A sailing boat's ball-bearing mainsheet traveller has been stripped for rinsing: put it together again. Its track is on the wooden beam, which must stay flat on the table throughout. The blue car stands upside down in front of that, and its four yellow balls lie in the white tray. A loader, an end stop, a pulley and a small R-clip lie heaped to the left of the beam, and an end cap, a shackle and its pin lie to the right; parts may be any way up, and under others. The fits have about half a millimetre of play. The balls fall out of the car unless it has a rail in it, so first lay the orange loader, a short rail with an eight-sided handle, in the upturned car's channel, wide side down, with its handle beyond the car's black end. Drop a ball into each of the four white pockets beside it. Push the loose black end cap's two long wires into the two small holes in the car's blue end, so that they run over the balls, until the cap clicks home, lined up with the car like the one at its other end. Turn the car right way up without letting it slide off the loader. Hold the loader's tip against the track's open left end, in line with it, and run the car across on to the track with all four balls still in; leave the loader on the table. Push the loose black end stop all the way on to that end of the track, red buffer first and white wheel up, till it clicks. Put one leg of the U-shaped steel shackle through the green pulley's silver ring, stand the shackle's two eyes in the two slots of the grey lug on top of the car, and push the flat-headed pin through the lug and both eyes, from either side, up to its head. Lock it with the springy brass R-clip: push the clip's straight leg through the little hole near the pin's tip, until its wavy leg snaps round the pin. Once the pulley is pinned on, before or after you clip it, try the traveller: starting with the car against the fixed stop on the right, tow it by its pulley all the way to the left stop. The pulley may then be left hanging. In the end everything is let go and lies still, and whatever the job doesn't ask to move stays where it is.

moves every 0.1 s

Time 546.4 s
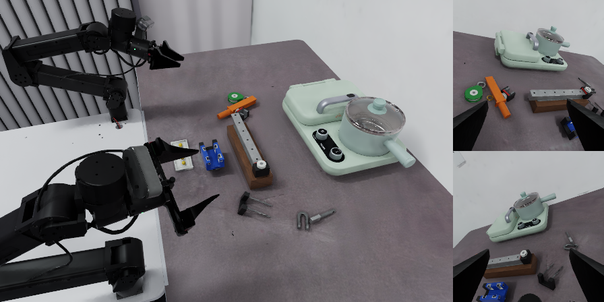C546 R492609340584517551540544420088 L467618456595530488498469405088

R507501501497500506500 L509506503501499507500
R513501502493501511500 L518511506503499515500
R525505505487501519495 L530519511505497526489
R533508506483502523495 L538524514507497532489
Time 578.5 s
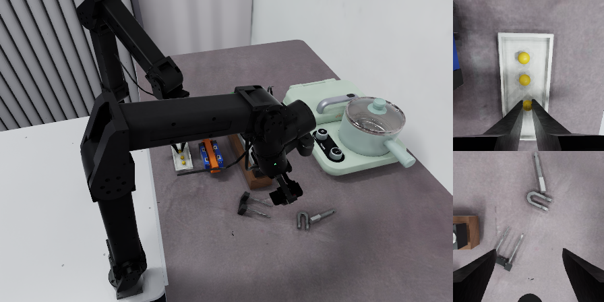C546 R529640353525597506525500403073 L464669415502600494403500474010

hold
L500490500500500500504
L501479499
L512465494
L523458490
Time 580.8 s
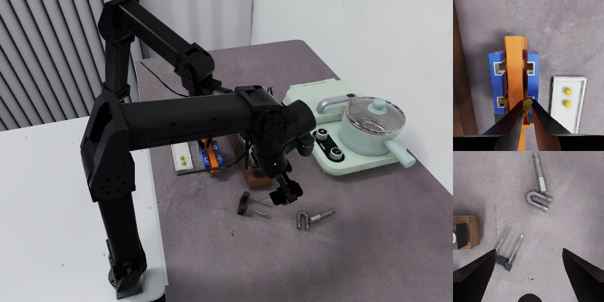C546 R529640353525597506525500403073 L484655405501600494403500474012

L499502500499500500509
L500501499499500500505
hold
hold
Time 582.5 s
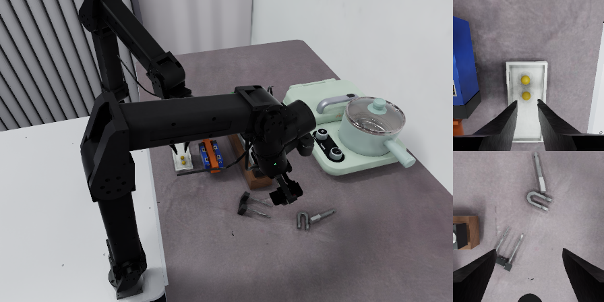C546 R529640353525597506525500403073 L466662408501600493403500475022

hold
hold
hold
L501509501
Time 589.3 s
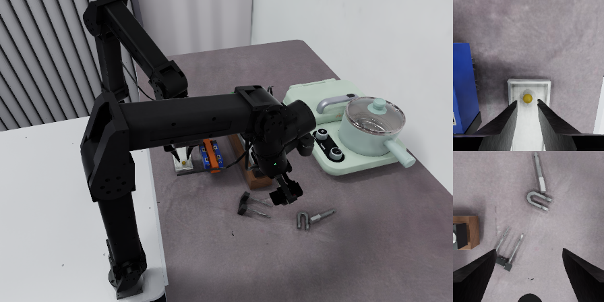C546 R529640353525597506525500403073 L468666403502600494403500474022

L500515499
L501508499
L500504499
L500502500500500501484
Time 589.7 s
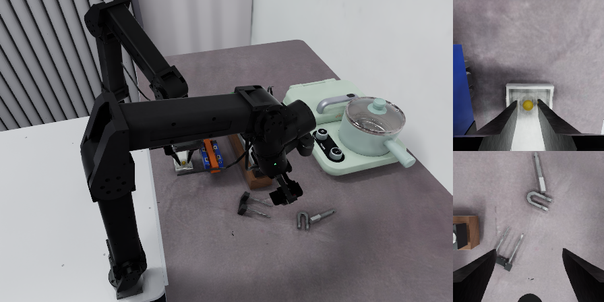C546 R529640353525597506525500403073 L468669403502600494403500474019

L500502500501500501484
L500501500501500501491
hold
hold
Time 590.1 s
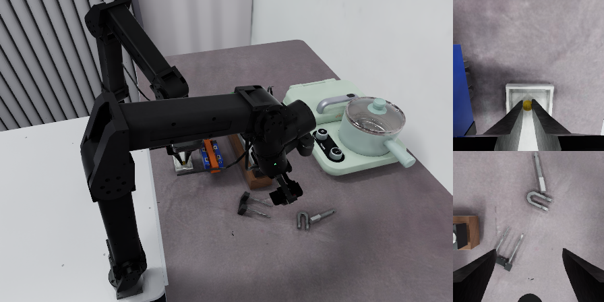C546 R529640353525597506525500403073 L468669403501600494403500474010

hold
L500491500500500500504
L501480500
L510466496
L520458493
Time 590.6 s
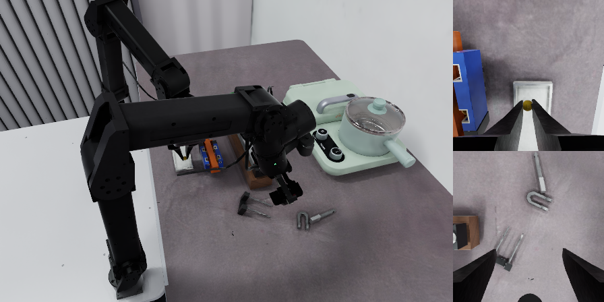C546 R529640353525597506525500403073 L471660401502600494403500474010

L531465489
L536476488
L532492489
L526501491
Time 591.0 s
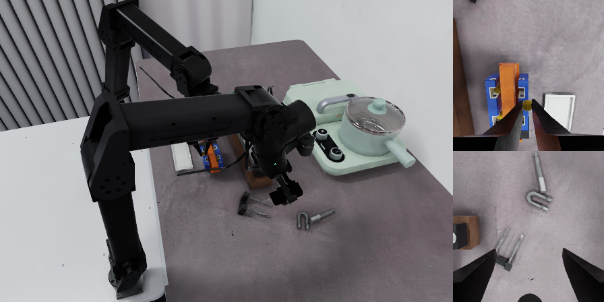C546 R529640353525597506525500403073 L485653396502600494404501474010

L513503496
L504501499
hold
hold
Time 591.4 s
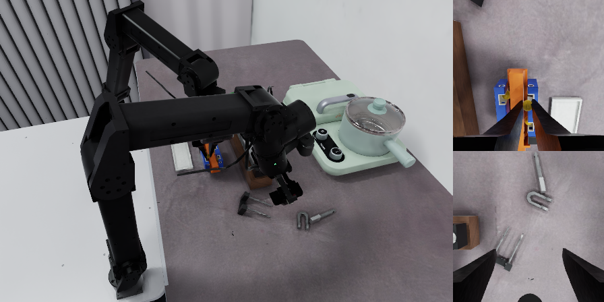C546 R529640353525597506525500403073 L487654395502600495403500474010

hold
hold
L499503499
L499507499
L500506499
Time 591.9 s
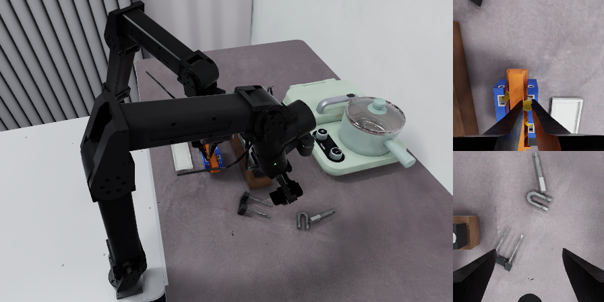C546 R529640353525597506525500403073 L487654395501600495403500474010

L500504499
L500502499499500500514
L500501499499500500509
L499501499499500500505
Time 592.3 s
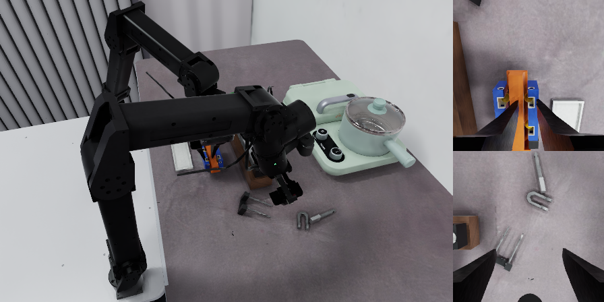C546 R529640353525597506525500403073 L487655395501600495403500474020

hold
hold
hold
R486513508501509502495 L499489502497500500500
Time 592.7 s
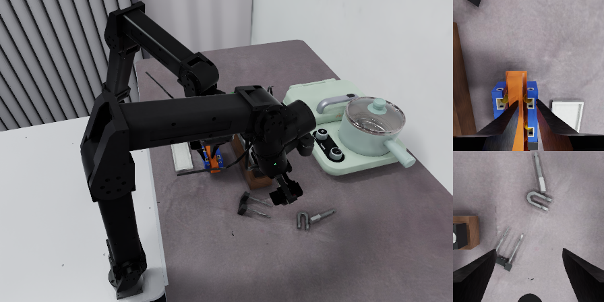C546 R529640353525597506525500403073 L487655395501600494403500474020

R473526515501518503495 L499481504495500499500
R465535520501524504494 L499464513482500495534
R468535519501526504500 L499453520470500492534
R469533518500527503495 L503465522463500489538
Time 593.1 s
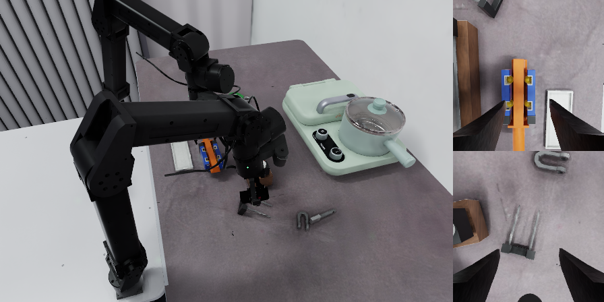C546 R517651359520598502503501400065 L486644400506597474404499473049

R468534519500528503500 L504486518462502488520
R481521511500519502500 L502520515464503489510
R495508502500510500500 L503535514464502487500
R502500498500504498500 L505534510471502488500
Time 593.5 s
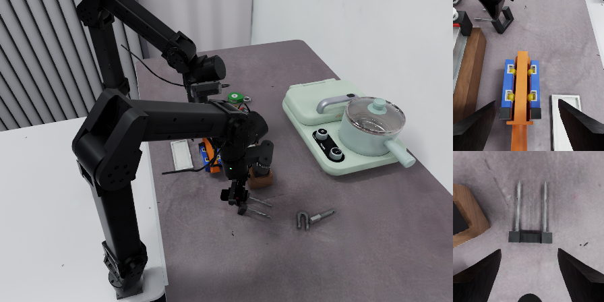C546 R508659365516599498481501402062 L485652409517571432404496472069

R501500498 L507524507477502489500
R501500498 L507508500487502492500
R501500497 L503501499494501496500
R500500498 L503495497498501497500
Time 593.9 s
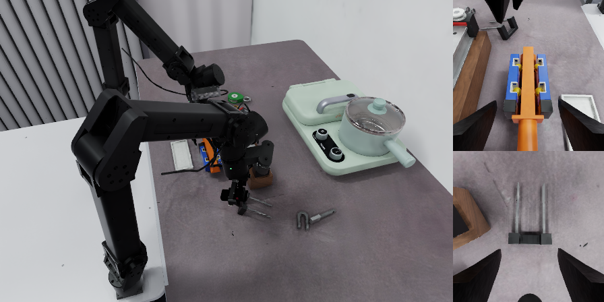C546 R509659365517599498480501402062 L487657410521559422404500473069

L500498499
L500499499
hold
hold
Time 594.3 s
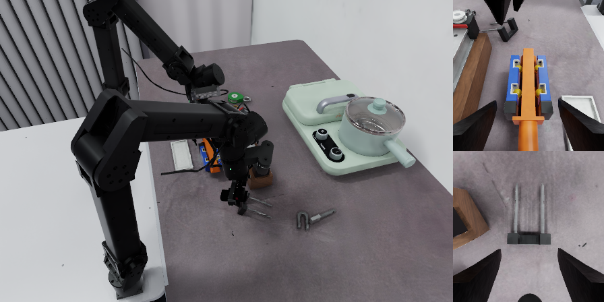C546 R509659364517598497479501402062 L487657410521558422404500474069

hold
hold
R502509499 L502505492
R505518498499501501500 L503510485
R506521499 L505513483
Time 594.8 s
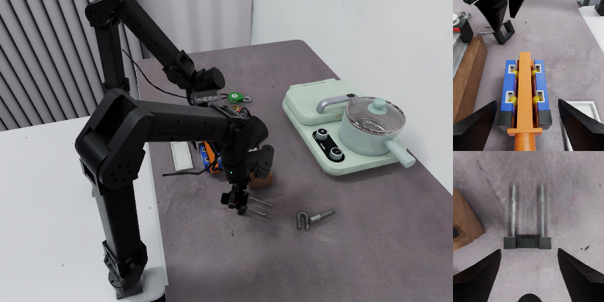C546 R509663364516599496479500402062 L487659406520558421403500476069

R506519500 L507512486
R505514500 L508509489
R505511500 L508506492
R503506500 L507503496
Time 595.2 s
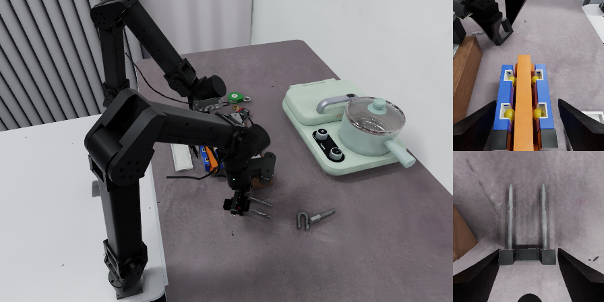C546 R511668364516599496478500402062 L488662402520558421403500475069

R502503501 L505501500
R501501500501500500480 L504501501501498499470
R501501500500500500480 L504501501501498499471
R501501500500499500489 L503501501501499499482
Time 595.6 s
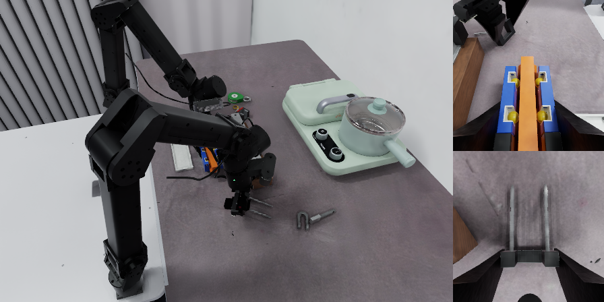C546 R511669364517599496478500402054 L489662401521557421403500475052

R501501500500499500490 L502501502501499500489
R501501500500500500490 L502501501501499500488
L502501501501499500488
R501493501 L502501501
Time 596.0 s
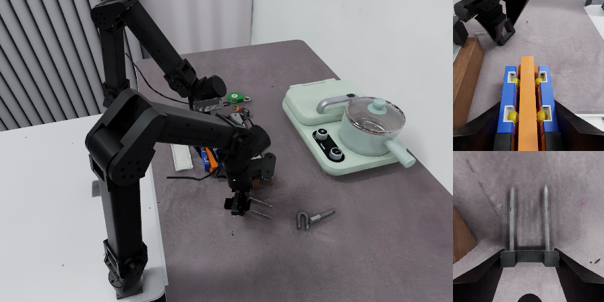C546 R511669364517599496478500402054 L489662401521558421403500475052

R501485501 L502501501
R498472501502495499490 L501501501
R496465501502489499490 L501501501
R493461502503478498490
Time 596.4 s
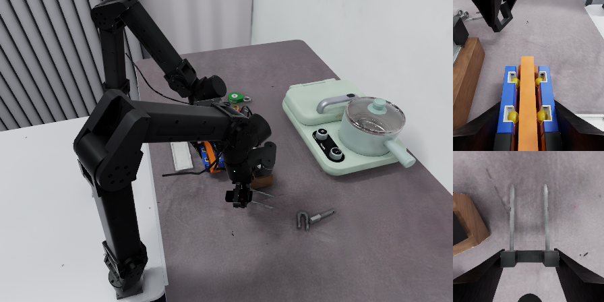C546 R511659364519598500487502401054 L489661401521558421403501474052

R491461502504470497490
R489460502505463496490
R489460504506460495490
R489466505506458495490
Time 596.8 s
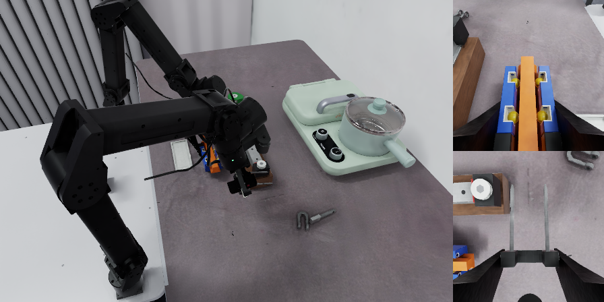C546 R508645364522596515530508405054 L489661401521558421403501474052

R488471505506458495490
R488482505506458494490
R488489506507457494490
R488501507507457494490
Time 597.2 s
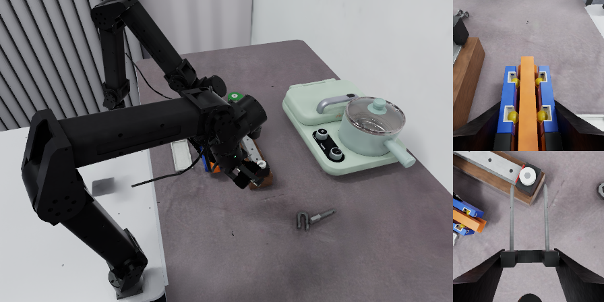C546 R505639364516594530572510431054 L489661401521558421403501474052

R489509508508457494490
R489520509508457494490
R489528509509457493490
R489534509509457493490
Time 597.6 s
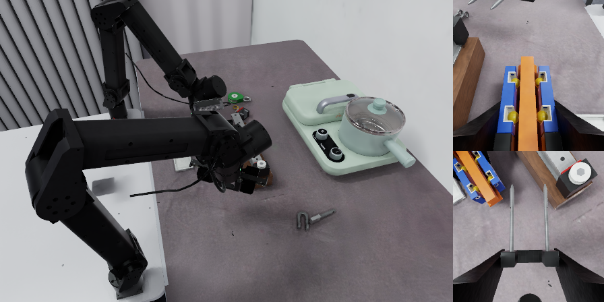C546 R501650364503591541597508476054 L489661401521558421403500474052

R489534510510457493490
R489530512510461494490
R489526514510466495490
R492514515508479497490
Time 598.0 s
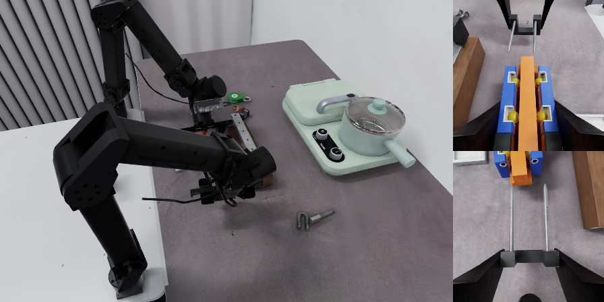C546 R499662366489588545598502519054 L489661401521558421403500474052

R493506515505490498490
R495498512504496500490
R496497507503498501490
R496497505503500502490
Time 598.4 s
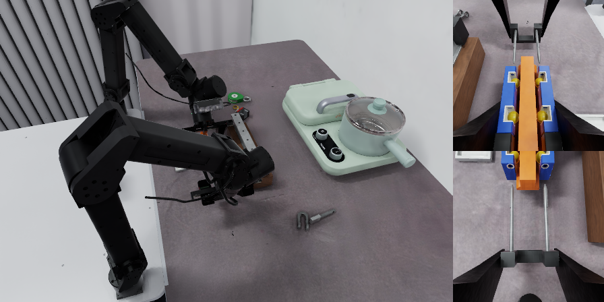C546 R498664368488588546597500525054 L489661401521558421403500474052

R497496505503500502490
R497496505503500502490
R496496504503499502490
R497497504
R498497503
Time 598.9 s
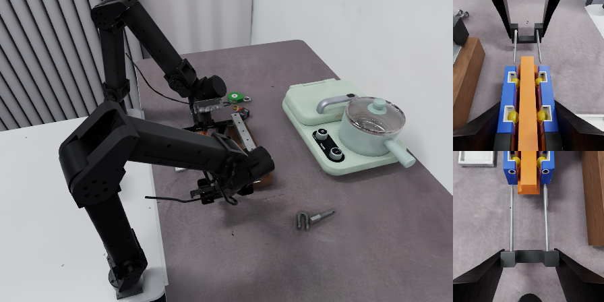C546 R498663369487587548597501525054 L489661401521558421403500474052

R499498501
hold
hold
hold
R499499502500501499490
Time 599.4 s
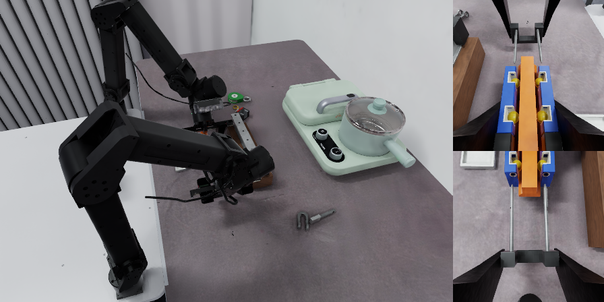C546 R497663370487587548597501525054 L489661401521558421403500474052

R499498505
R499499504
hold
R502501500
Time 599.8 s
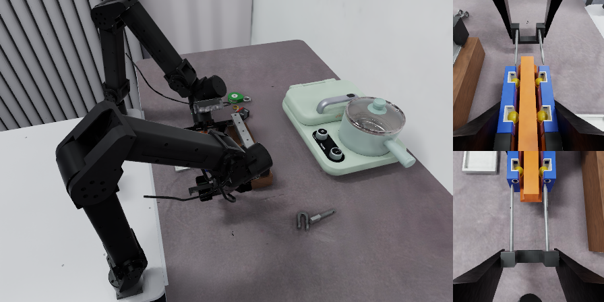C546 R497662371487586549597501525054 L489661401521558421403500474052

R502501500
hold
hold
hold
hold
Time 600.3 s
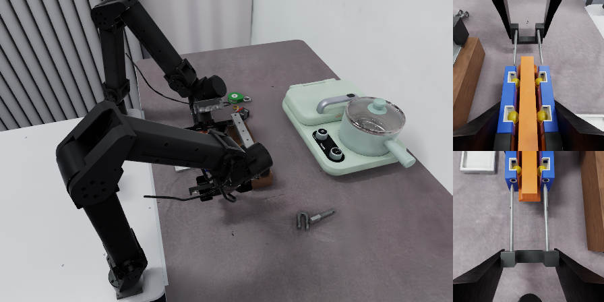C546 R497662371487587548597500525054 L489661401521558421403501474052

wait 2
R500500501
R500500502501501500490
R499500504
R499500505
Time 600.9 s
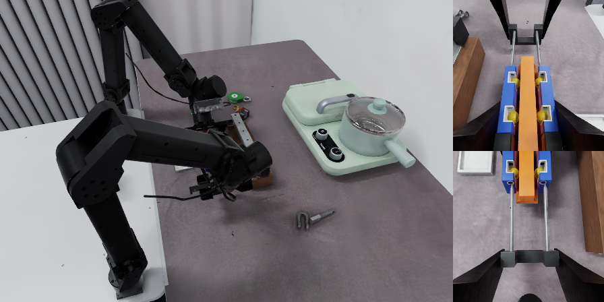C546 R497662372488586549597500524054 L489661401521558421403501474052

R497500506
R497500507
R498500506
R499500506
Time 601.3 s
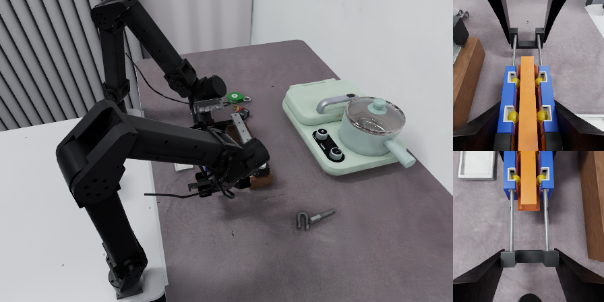C546 R496663374488586549597500524054 L489661401521558421403501474052

R499500507
R499500507
R499499507
R499499507
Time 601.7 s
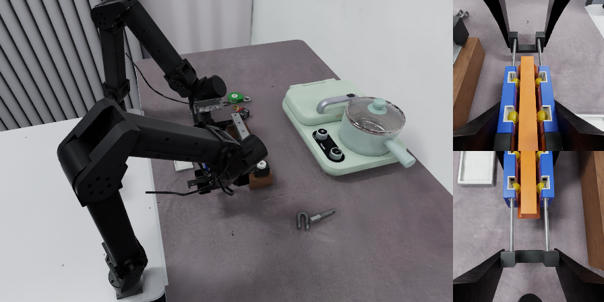C546 R496663376488586549597500524054 L489661401521558421403501474052

R499500507
R499500507
R498499508
R499499507
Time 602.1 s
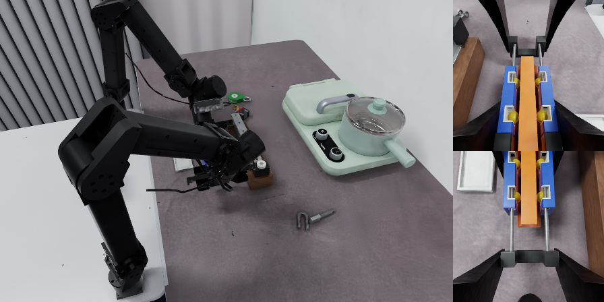C546 R495663379488587549597500524054 L489661401521558421403501474052

R499499507
R499500508
R499500507
R499499507
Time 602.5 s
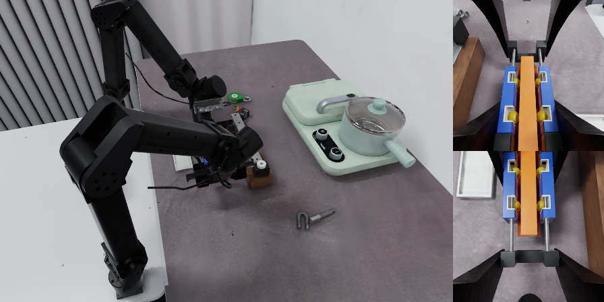C546 R494663381488586549597500524054 L489661401521558421403501474052

R498499507
R499499507
R499499508
R498499509
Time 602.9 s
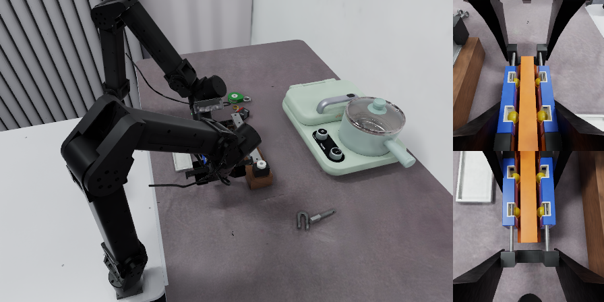C546 R494663383488587548597501523054 L489662401521558421403501474052

R499499509
R499499509
R499500510
R499499509
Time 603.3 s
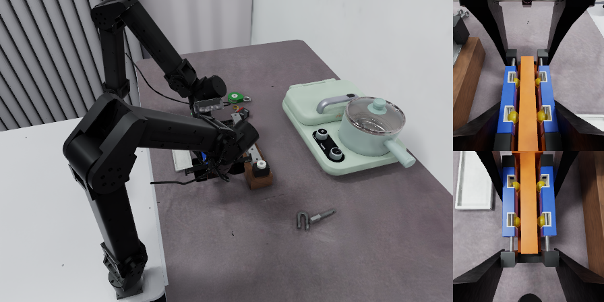C546 R493663386488587548597501523054 L489662401521558421403501474052

R499499509
R498499509
R499499508
R499499508
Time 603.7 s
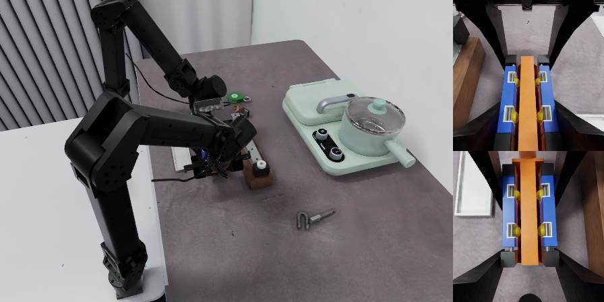C546 R492663388488587548597501523054 L489662401521558421403501474052

R499499507
R500499506
R500499505
R500499503
